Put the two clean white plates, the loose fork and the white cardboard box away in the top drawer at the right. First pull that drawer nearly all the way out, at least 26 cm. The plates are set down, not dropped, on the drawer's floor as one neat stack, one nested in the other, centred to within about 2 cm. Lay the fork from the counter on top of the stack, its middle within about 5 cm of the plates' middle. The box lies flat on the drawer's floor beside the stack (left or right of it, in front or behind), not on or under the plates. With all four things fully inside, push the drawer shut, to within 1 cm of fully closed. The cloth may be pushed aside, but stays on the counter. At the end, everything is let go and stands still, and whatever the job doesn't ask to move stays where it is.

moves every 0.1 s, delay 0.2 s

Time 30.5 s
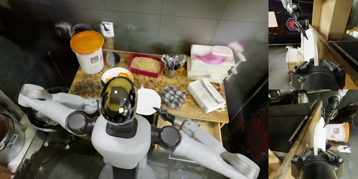C554 R529782419432529567478404519010e616717296 L497781426594526521475597493015e352708393

L499502500499500500508
L498503501
L499502501
hold
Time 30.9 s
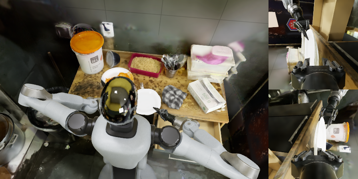C554 R529782419432529567478404519010e616717296 L497780426595525520476597493041e352708393

hold
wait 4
R504501496 L494498499
R508502492 L489497497
R512502491 L486497496
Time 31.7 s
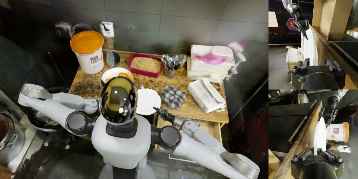C554 R530782418431529567478404519010e615717294 L496780427595525520476597492041e351709391

R514502492 L487496495
R513502492500502500491 L487496496
R513503492 L487496495
R512502491 L487496496
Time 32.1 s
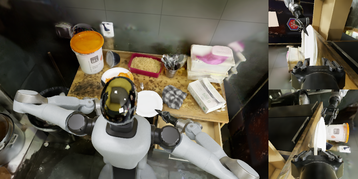C554 R533782414432529567478404519010e612717289 L491779426595525521476597492041e348710382

R512502491 L487496497501499501508
R513503492 L487496497501499501508
R513503492500502500491 L488495497500499500506
R513503491 L487495498
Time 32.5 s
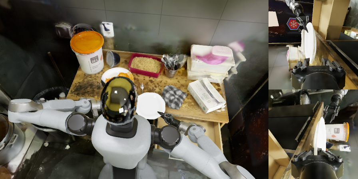C554 R537783411432529567478404519010e608717283 L485778424594526521475597492045e344713369

R513502490 L486495498501499501500
R513502491 L486496499501498501500
R513502492 L488496498
R513503492499502500491 L487497498500499501513
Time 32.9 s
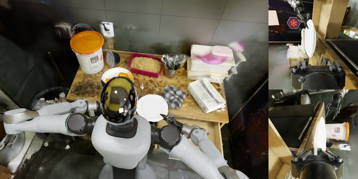C554 R542784407433530568478404520010e604716278 L479777424594526523475596491048e343717355

R513503491 L486497499500498502513
R513502490 L486497499500497502510
R512502491 L487497498
R513503491 L486498498500498501500
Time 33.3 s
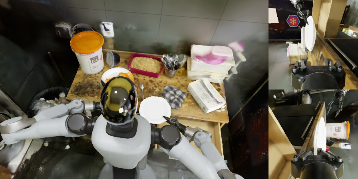C554 R546785403434530568478405521010e601714274 L474775423592528526474596490059e343719343

R513503491 L485499499500497502500
R513502491500502500491 L486498499500497502500
R513502491 L487497498500498501513e503493483
R512502491e496492496 L486497498500498501513e503491484
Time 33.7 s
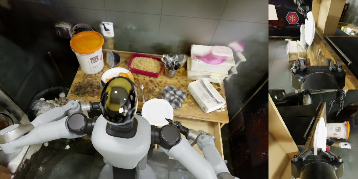C554 R550786399434530569478405521010e598713271 L468775423591529529473596489061e345720333

R513503491499501500491e498491498 L485498499500498501510
R513503490 L486497499500497501500
R513503490 L486498499500497501500
R513503491 L486498498499498502500
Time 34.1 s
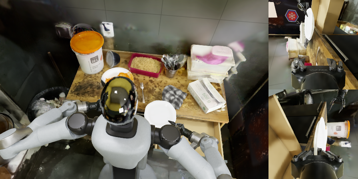C554 R555787395435531569477405521010e596711269 L462773423590530533472595488073e347718326

R513503491500502500491 L486498499499498502500
R513502491 L486497500500498501513
R513502490 L486498499500497501513
R513502490e499492499 L485498500500497501510
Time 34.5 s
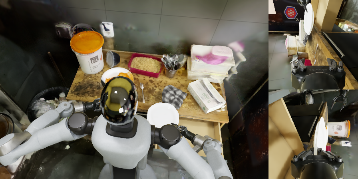C554 R559788391435531569477405522010e593710268 L456772423588532535471595486075e349717318

R513503490499502500491e499491500 L485498498499498502500
R513503490 L485498499499497502500
R513503490 L484498500500497502500
R513502491 L486498499500498501500
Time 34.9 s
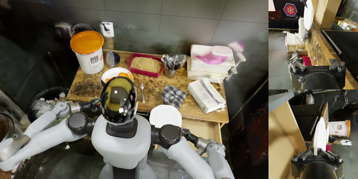C554 R564789386436532570477405522010e592707267 L449771423586534539471594484086e353715311

R513503491 L486498499500498501513
R513502491 L485498499499497501513
R513503490499502500491 L484498500499497501510
R513502490 L484499499500497502500
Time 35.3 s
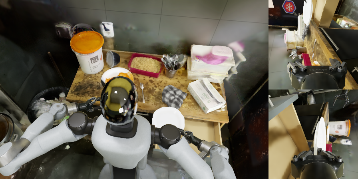C554 R568790383436532570477405522010e591706266 L444770422584534542470594482096e356714306

R513502490 L484499499500497502500
R513502490 L485498499499498502500
R513503490 L485498500499498501500
R513504491499501499491 L489500500
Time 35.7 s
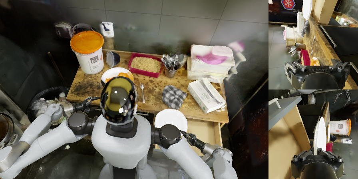C554 R572790379437533570477405523010e590705265 L439769422582536545470593481099e358713302

R513506492 L494500500
R513506492500500500491e507496506 L497500499500499501500
R513507491499499500491e509496507 L496500499
R513508491 L497500499
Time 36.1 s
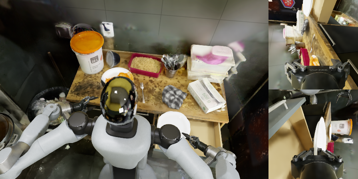C554 R577792375437534570476406524010e590705265 L435769422581537546469593480099e359712300

R510505494 L498500499
R507507498499498499491 L498500499
R507511499499495498491
R508513500499495498491
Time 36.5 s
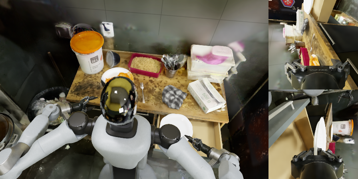C554 R580794373436535568475406525010e593704267 L435769422580537547469593480099e360711300

R509513500498496498491
R507513499498496498491
R506513502499495498491
R505514504499494498491
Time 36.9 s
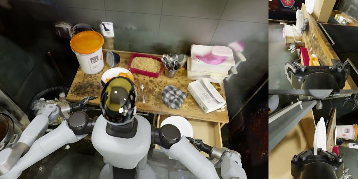C554 R583800372432540562469408525010e599706273 L434769422580537547469593480099e360711299

R504514504498494498491
R504514504498495498491
R504514504498495498491
R504512503499495498491
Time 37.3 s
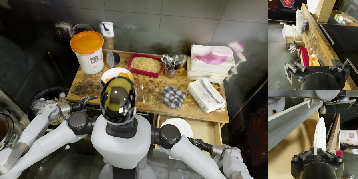C554 R584805373429543556464410524010e604707278 L434769422580537547469593480099e360711299

R504512503499495498491
R504513503499495498491
R504514504498495498491e511508515
R504514504498495498491e511508515
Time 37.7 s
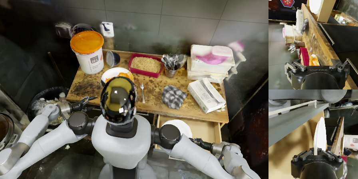C554 R585810374426547549460412523010e609709284 L434769422580537547469593480099e360711299

R504514505499495498491
R503513504499495498491
R503513503499495499491
R503514503499495499491
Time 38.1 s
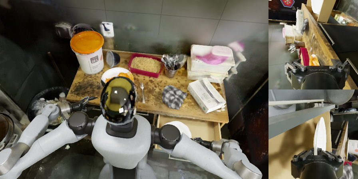C554 R585816375424550542455413522010e613711290 L434769422580537547469593480099e360711299

R504515503498495498491e509505517
R503515503499495498491e508505516
R503509503
R503509502499498499491
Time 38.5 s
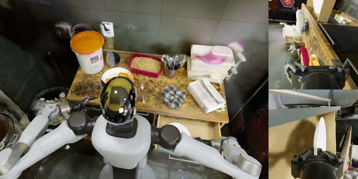C554 R586822376422553535451415520010e617713298 L434769422580537547469593480099e360711299

R503513502499497498491
R503515504499495498491
R503512503499497498491
R502509502499499498514
